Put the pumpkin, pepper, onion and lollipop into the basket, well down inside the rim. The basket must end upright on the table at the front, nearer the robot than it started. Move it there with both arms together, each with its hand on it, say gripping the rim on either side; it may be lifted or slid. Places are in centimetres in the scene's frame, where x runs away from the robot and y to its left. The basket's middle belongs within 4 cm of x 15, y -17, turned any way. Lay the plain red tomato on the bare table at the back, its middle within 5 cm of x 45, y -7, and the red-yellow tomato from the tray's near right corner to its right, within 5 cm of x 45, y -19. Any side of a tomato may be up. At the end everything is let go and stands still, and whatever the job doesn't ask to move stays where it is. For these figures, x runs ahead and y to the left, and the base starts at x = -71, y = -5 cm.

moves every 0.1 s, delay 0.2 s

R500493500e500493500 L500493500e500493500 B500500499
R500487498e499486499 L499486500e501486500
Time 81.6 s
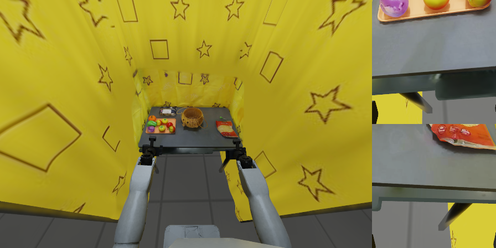C547 R582684361507563578599488501089e573652210 L435680366493559580599513499089e444651214 E500547

R501481498e499480499 L500480500e501480500
R500478499e499478499 L500478500e501478500
R500478499e499477499 L500478499e500477500
R501478499e499477499 L500477500e500477500
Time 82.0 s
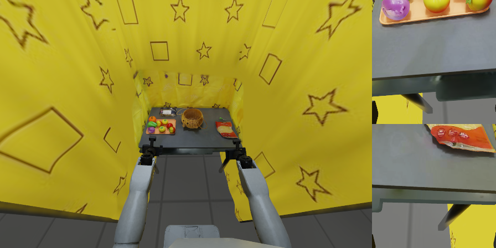C547 R589684359506563578599488501089e581652209 L443680364492559580599513500089e452652212 E500547

R500478499e499477499 L499477500e500477500
R501478499e499477499 L500477500e501477500
R501478498e499477499 L500478499e501477500
R501478499e499477499 L500478499e501477500
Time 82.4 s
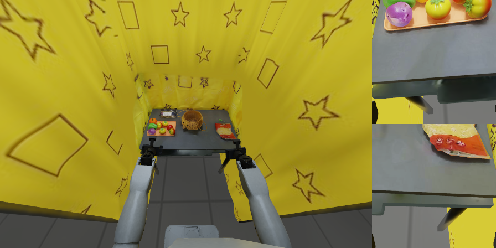C547 R586684359507563578599488501089e577653209 L439681364493559580599513499089e448653212 E500547

R500483499e499482499 L500482500e501482500
R501489499e499489499 L500489500e501489500
R501496499e499494499 L499495500e500494500
R501500498e499496499 Le500496500
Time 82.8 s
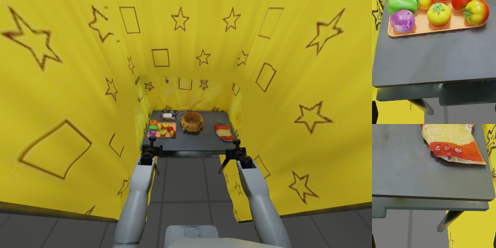C546 R587679360506562578599488501089e580649209 L441675364492559581599513500089e451648212 E500547

Re499496499 Le501496500
Re499496499 Le501496500
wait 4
B505500499
B510499499
B515499499
B519499499
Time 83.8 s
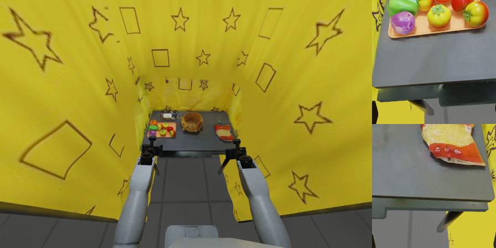C546 R587685358507563578599488501089e579655208 L441681363493559580599513499089e450654211 E500547

B520498499
B520498499
R500498500 B520498499
B520498499
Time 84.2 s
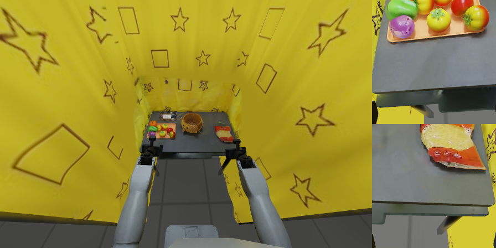C546 R587683362507563578599488500089e577653211 L441680369494559580599513498089e448653216 E500547

B520498499
B520497499
B520497499
B520497499
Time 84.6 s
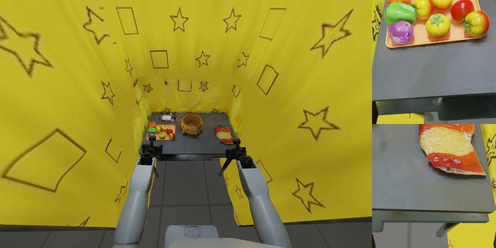C547 R589688356507563578599488500089e579658205 L443684362493559580599513498089e450657210 E500547

B520498499
B520498499
B520498499
B520497499
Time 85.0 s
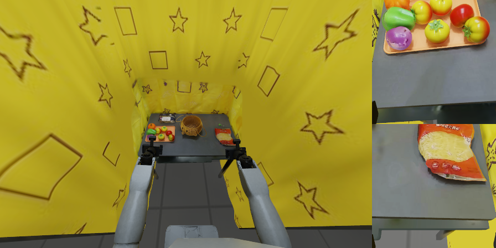C547 R585684363506563578599488502089e577654212 L438680367492559580599513500089e448654215 E500547

B520497499
B520497499
B520498499
B521498499
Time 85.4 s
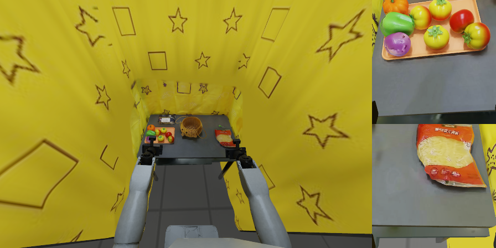C546 R589683361507563578599488501089e580652210 L442679366493559580599513499089e451652214 E500547

B521498499
B521498499
B520497498
B520497498
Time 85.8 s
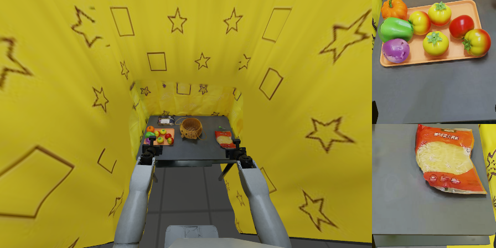C547 R591687358505563578599488503089e585657208 L445684361491559580599513501089e456657209 E500547

B520497499
B520498499
B520498499
B520498499
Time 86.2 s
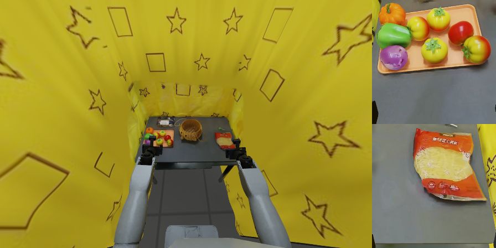C547 R589684356507563578599488500089e579653205 L442680362493559580599513499089e450653210 E500547

B520498499
B520497499
B520497499
B520497499
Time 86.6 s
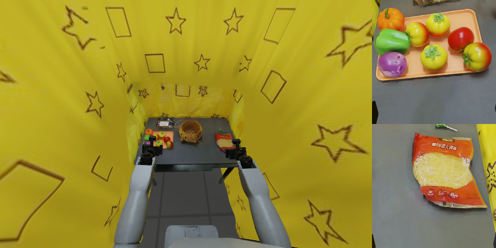C546 R592682365506563578599488502089e586651214 L446678368492559580599513501089e457651216 E500547

B520498499
B520498499
B520498499
B520498499
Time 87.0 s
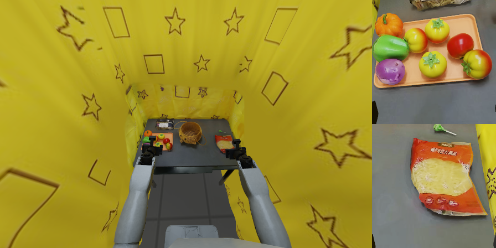C546 R590683363507563578599488500089e581652212 L444679369493559580599513499089e452652216 E500547

B520497499
B520497499
B520497499
B520498499
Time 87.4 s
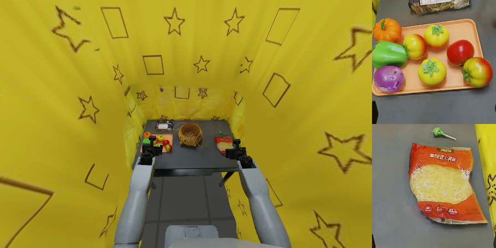C547 R589686360507563578599488501089e580655209 L442682365493559580599513499089e451655213 E500547

B520498499
B520498499
B521498499
B521497499
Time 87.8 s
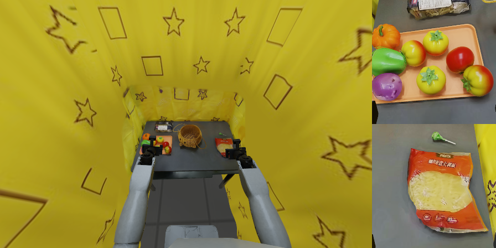C547 R585690362507563578599488501089e576659211 L438686367493559580599513499089e447659215 E500547

B521497499
B520497498
B520497498
B520498499
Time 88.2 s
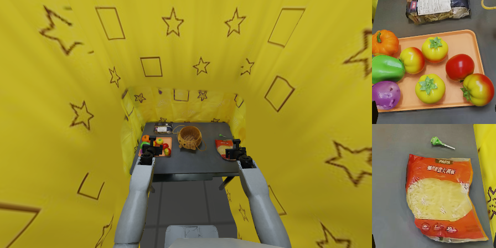C546 R590683363506563578599488502089e584652212 L444679366492559580599513501089e455652214 E500547

B520498499
B520498499
B520498499
B520498499
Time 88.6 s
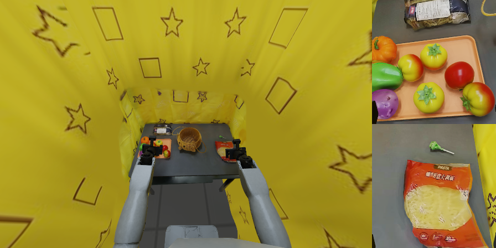C547 R592686365507563578599488500089e582656214 L445683371493559580599513499089e453656219 E500547

B520497499
B520497499
B520497499
B520498499
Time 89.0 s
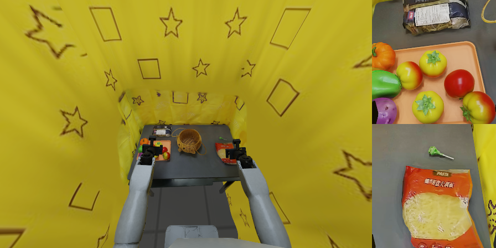C547 R592689364506563578599488502089e585659213 L445686367492559580599513501089e456659215 E500547

B520498499
B520498499
B520498499
B520497499
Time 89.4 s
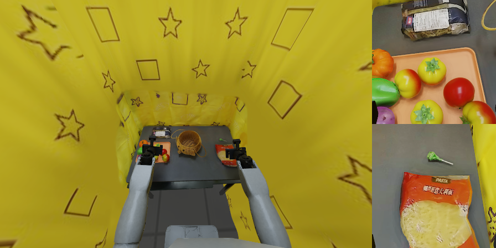C546 R586684362506563578599488501089e578654211 L439680366492559580599513500089e449653214 E500547

B520497499
B520497499
B521498499
B521498499
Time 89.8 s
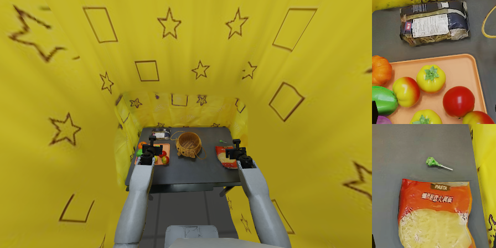C547 R589685363506563578599488502089e581655212 L442681367492559580599513500089e452655215 E500547

B521498499
B520498499
B520497499
B520497499
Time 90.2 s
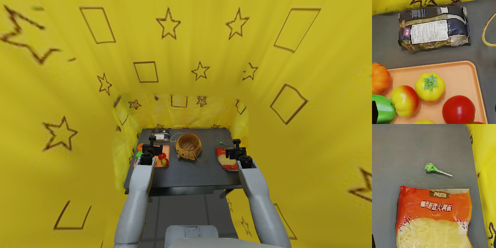C547 R588686358508563578599488499089e577655207 L442682365494559580599513498089e449655213 E500547

B520497499
B520498499
B520498499
B520498499
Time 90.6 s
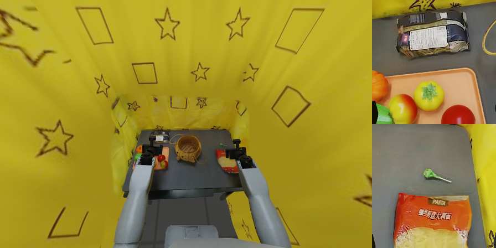C547 R587686364507563578599488501089e579656213 L440682369493559580599513500089e450656217 E500547

B520498499
B520497498
B520497499
B520497499
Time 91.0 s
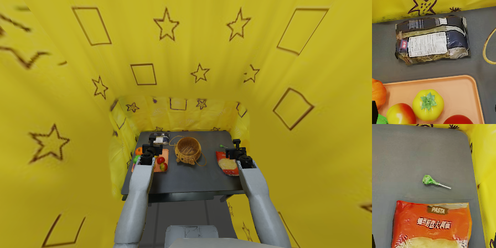C546 R586688362507563578599488501089e577658212 L439684367493559580599513499089e448658215 E500547

B520498499
B520498499
B520498499
B520498499
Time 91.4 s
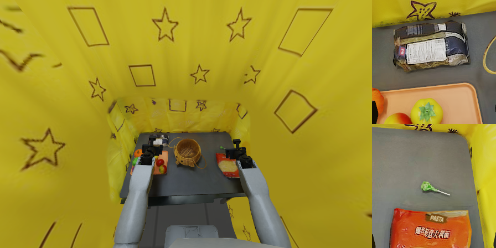C547 R589684357507563578599488501089e580653206 L442680363493559580599513499089e451653210 E500547

B521497499
B521497499
B521497499
B520498499
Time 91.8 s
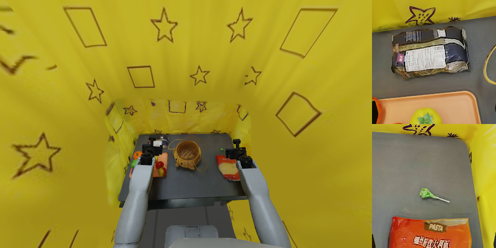C547 R587686358508563578599488500089e577656207 L441682365494559580599513498089e448656212 E500547

B520498499
B520498499
B520498498
B520497499
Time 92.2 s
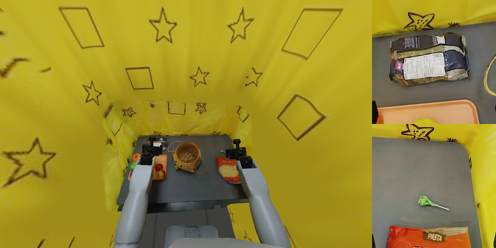C546 R590682362506563578599488502089e582651211 L443678366492559580599513500089e453651214 E500547

B520497499
B520497499
B520498499
B520498499
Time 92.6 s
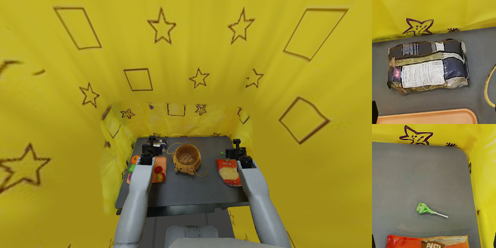C547 R590685362506563578599488501089e582654211 L443681367492559580599513500089e453654215 E500547

B520498499
B520498499
B520498499
B520497499
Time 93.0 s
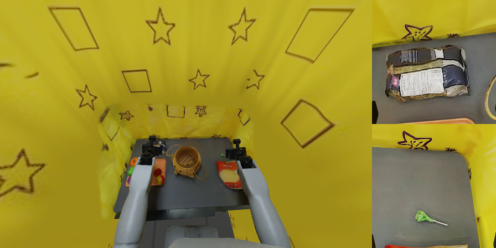C547 R592685358507563578599488501089e583655207 L445681363493559580599513499089e454654211 E500547

B520497498
B520497499
B520498499
B520498499
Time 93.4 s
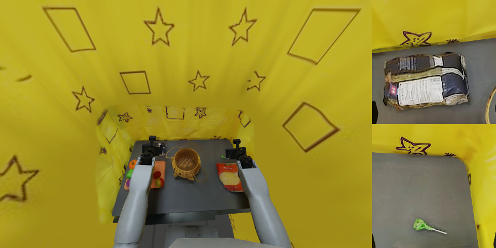C546 R589683361508563578599488499089e578653211 L443680369494559580599513498089e449653216 E500547

B521498499
B521498499
B521497499
B520497499
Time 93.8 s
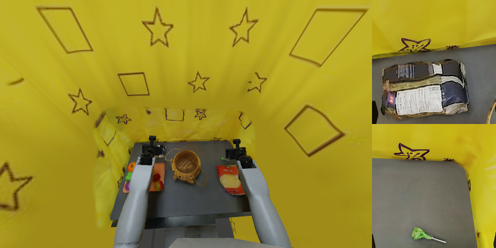C546 R590682362508563578599488500089e580651212 L444678369494559580599513498089e451651217 E500547

B520497499
B520498499
B520498499
B520498499
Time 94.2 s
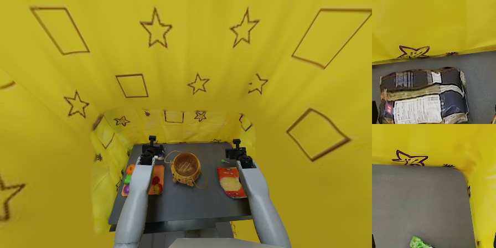C546 R589683363507563578599488501089e581653212 L443679368493559580599513499089e452653216 E500547

B515498499
B510498499
B506499500
hold
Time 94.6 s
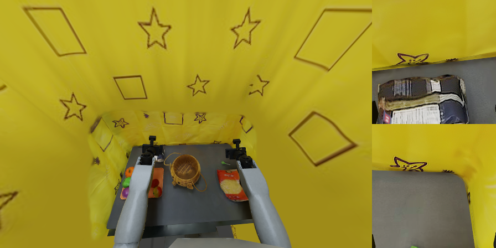C547 R589687359507563578599488500089e579657208 L442683365493559580599513499089e451657212 E500547

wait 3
L498501498e501499498
L492506490498499499500e502499493
L484514480496497498500e503499486
L475523467494496498500e504499478
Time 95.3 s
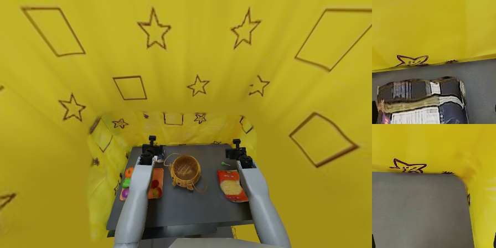C546 R589685360506563578599488502089e582654209 L442681363493559580599512500089e453654210 E500547

L471531457492496498500e506498471
L465535447490495497500e508497467
L462536439489493497500e509496464
L460535432489493497500e509495461
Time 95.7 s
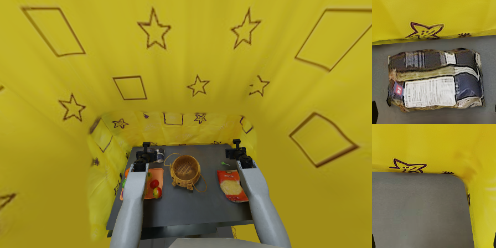C546 R589685360506563578599488502089e582654209 L429692349490567573599510505089e455654202 E500547

L462535427488493497500e509493459
L461533424488492497500e509492460
L464528425489493497500e509490461
L468523428490493498500e508490464
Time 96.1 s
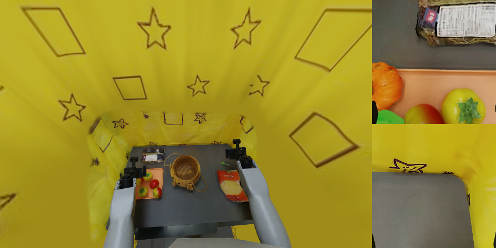C546 R589685360506563578599488502089e582654209 L412705322486578561599507514089e457652188 E500547

L472518434491494499500e507490468
L477513444492495498500e506490474
L484509457494496498500e505492481
L491504475497497500500e504495488
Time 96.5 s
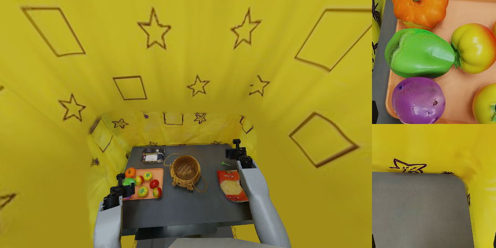C546 R589685360506563578599488502089e582654209 L400713296483585549597507522089e460649176 E500547

L498500490e502497495
L502499498
L502498501
L501498501
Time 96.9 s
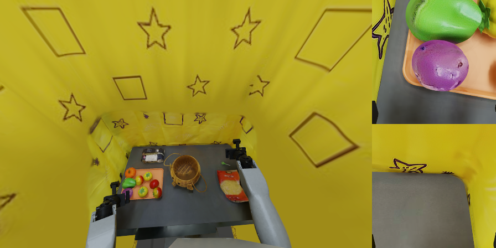C546 R589685360506563578599488502089e582654209 L397714289482587546597507524089e461648172 E500547

L501498501
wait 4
L498508504499500499494
L497517508498500499494
L495530516495500499500
L494537522494500499500
L490536522494500499500
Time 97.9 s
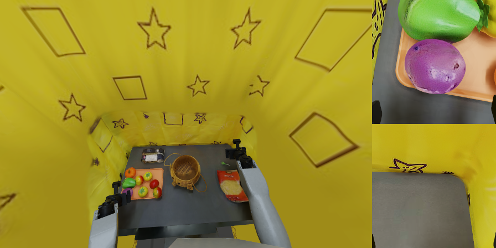C546 R589685360506563578599488502089e582654209 L398721291484589543597506524083e460649177 E500547

L490531520495500499500
L491523513496500500500
L496521508496500498500
L505519501497500497500
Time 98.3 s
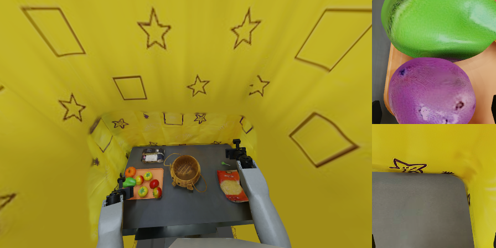C546 R589685360506563578599488502089e582654209 L391732300481591538596510524083e456652188 E500547

L500500500500500500500 B500500500
L500500500
L505505494
L502503494
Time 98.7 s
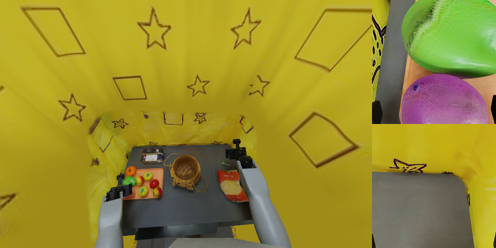C546 R589685360506563578599488502089e582654209 L390731302479590538596512524082e454653191 E500547

L500497499
hold
hold
hold
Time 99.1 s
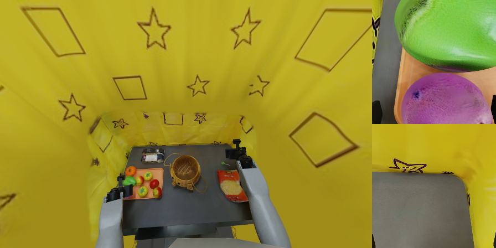C546 R589685360506563578599488502089e582654209 L391732301480591537596511524082e454652189 E500547

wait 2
L503492496502500500500
L505485493503501500500
L510475485504501499500
L512469479503500499500
L512467477504500499500
L513471480504500499500
